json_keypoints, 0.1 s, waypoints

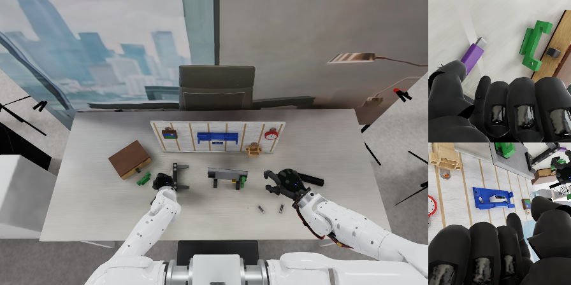R 331 -199 278, 7 80 -60, -97 -8 -21, 21, tips -16 -132 191, -7 -158 190, -19 -118 105, -9 -115 98, 5 -116 88. L 390 245 36, -5 16 -99, 97 25 0, 24, tips -18 139 199, -12 165 192, -13 122 113, 1 121 103, 13 122 90. Camera 22 -5 1233, 45 1 -89, -2 -100 -2
{"right": {"points": [323.1, -294.7, 349.9, 350.9, -197.2, 282.5, 311.3, -200.5, 273.7], "thumb": [-16.5, -132.3, 191.5], "index": [-7.0, -158.4, 190.0], "middle": [-19.1, -117.5, 104.6], "ring": [-8.5, -115.4, 98.3], "little": [4.7, -116.2, 88.0]}, "left": {"points": [395.3, 225.5, 154.7, 411.0, 250.6, 36.3, 368.4, 239.6, 36.5], "thumb": [-18.0, 138.8, 199.2], "index": [-12.3, 165.3, 191.5], "middle": [-12.9, 121.8, 113.2], "ring": [1.3, 121.0, 102.8], "little": [13.3, 122.0, 90.5]}}

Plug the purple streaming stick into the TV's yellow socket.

{"right": {"points": [335.0, -300.0, 348.0, 364.1, -200.1, 284.4, 321.8, -202.4, 276.1], "thumb": [-15.7, -133.0, 191.1], "index": [-6.5, -157.5, 189.4]}, "left": {"points": [395.5, 225.2, 154.7, 412.1, 250.9, 36.4, 367.9, 239.5, 36.6], "thumb": [-17.0, 139.6, 198.8], "index": [-11.7, 164.5, 191.0], "ring": [1.2, 121.0, 102.6], "little": [13.2, 122.0, 90.4]}}
